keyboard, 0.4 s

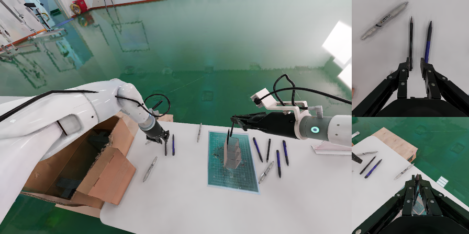R 192 462 365, -44 61 66, 85 4 52, 7. L -145 628 377, 9 98 20, 99 -11 9, 22. Camera 707, -9 75 65, 99 12 0

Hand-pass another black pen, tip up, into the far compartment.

R> d3 f1 w5 k2 e2 l1 x7 L> a6 f6 w3 j1
